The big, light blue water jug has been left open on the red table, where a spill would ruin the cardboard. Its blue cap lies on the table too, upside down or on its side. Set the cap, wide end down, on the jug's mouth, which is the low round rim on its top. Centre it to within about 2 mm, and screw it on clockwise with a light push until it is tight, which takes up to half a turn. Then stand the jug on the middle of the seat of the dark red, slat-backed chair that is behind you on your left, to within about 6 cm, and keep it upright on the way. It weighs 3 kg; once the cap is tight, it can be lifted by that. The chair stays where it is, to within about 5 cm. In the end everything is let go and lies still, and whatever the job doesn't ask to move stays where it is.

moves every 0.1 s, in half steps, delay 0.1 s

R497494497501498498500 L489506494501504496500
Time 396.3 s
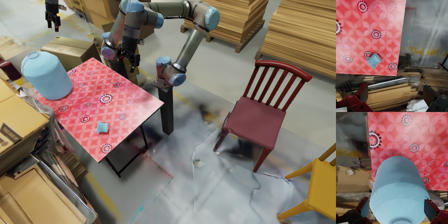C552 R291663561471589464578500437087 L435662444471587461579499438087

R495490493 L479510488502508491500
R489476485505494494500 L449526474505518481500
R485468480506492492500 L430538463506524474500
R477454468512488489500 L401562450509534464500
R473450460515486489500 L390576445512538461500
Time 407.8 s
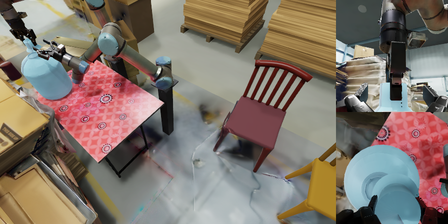C552 R273662516500600500600500490062 L288656513415453525528500596087

R452538505500420500490 L509502495
R463534503500438500490
R475526502500458500490
R490512502500482500490
R496506502500492500490
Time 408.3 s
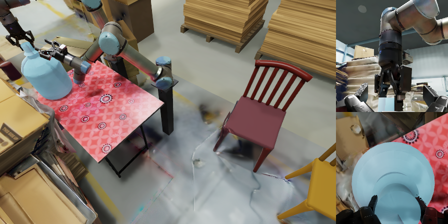C552 R265668517500600500592500538062 L290656512415453525528500596087

hold
hold
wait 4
R501506498
R501512496
R501512496
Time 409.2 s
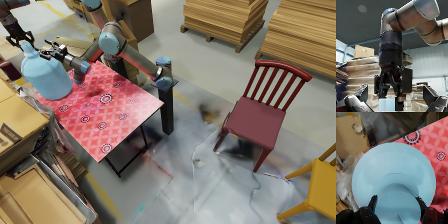C552 R265670517500600500592500540062 L290656512415454525528500596087

R501510498
R500512500
R500512500
R500510500
R500508500
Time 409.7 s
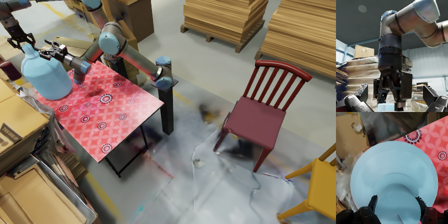C552 R265672517500600500592500540062 L290656512415454525528500596087

R500508500
R500506500
R500508500
R500510500
R498510499
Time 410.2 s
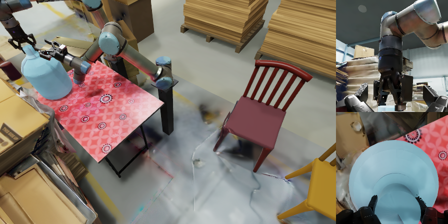C552 R265674517500600500592500540062 L290656512415454525528500596087

R498508499
R498506499
R498506499
R498506499
R498504499
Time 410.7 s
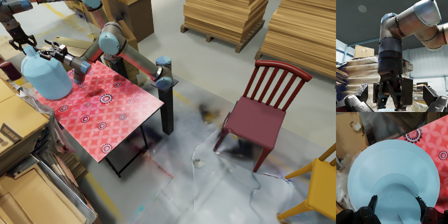C552 R265676517500600500592500540062 L290656512415454525528500596087

R498506499
R500508500
R500508500
R497510500
R500500500
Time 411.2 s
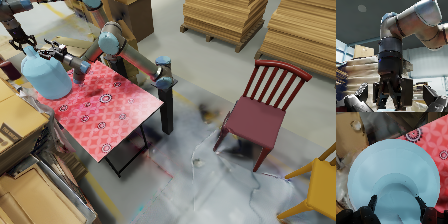C552 R265676517500600500591500540062 L290656512415454525528500596087

hold
hold
hold
hold
R500502500500516500490
R500502500499532502490
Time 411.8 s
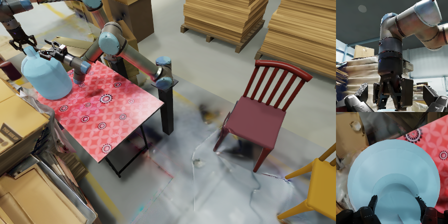C552 R265676517500600500592500539062 L290656512415454525528500596087

R500504500499558502490
R500504500500570500490
R500504500501580498490
R500504500501586498490
R500506500500626497490
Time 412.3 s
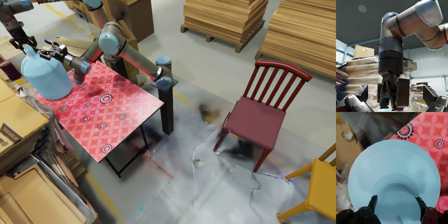C552 R265676517499600500600501507063 L290656512415454525528500596087

R500504500498600499490
R500504500498582499490
R502504501500580500490
R502504501501580498490
R502504501501586498490
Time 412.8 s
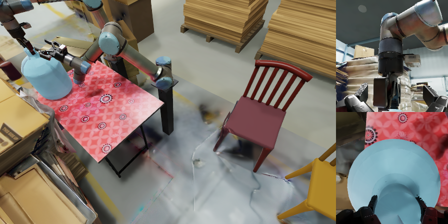C552 R265676517500600499582500443063 L290656512415454525528500596087

R500506500500608500490
R500506500500562500490
R501504498500532500490
R501506498500542500490
R501504498501526498490
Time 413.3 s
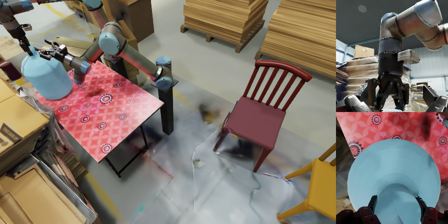C552 R265676517500600500547500412063 L290656512415454525528500596087

R501506498500540500490
R501506498500528500490
R498508499499542502490
R500504500500512500490
R498506499499524502490
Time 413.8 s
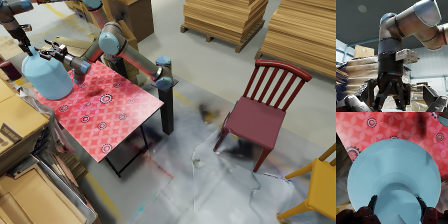C552 R265676517499600499527500404063 L290656512415454525528500596087

R500504500
R500504500
R500500500
hold
R500498500
hold
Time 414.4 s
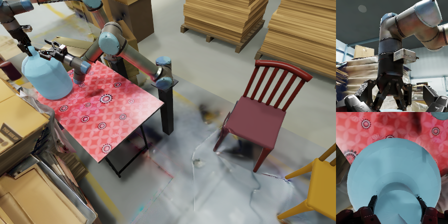C552 R265676517499600500527500404063 L290656512415454525528500596087

hold
hold
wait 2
R500498500500500500524
R500498500499500502524
R500498500499500502524
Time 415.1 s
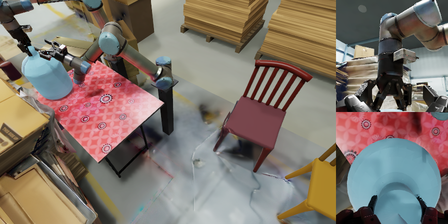C552 R265676517499600500527500404065 L290656512415454525528500596087

R500500500500500500519
R502502501501500498507
hold
hold
hold
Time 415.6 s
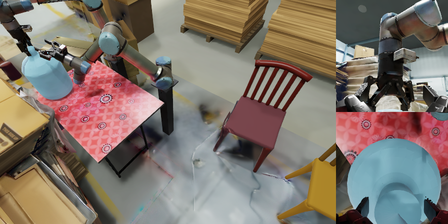C552 R265676517499600500527500404087 L290656512415454525528500596087

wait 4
R498488499 L493498502499498492500
R498476499 L489496504498496483500
R496446502 L478492505497494463500
R496430507 L471490507494492451500
R488422537500506500500 L467494509492488434500
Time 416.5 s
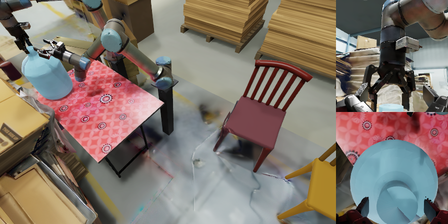C552 R265670517499600500527500404087 L287656513408467523526497597087

R483430564500512500500 L470500511492486428500
R476450607500520500500 L474504510491486426500
R475462630499522502500 L474504510492488428500
R480480650500526500500 L477500509492488431500
R489484652500526500500 L477496509492488434500
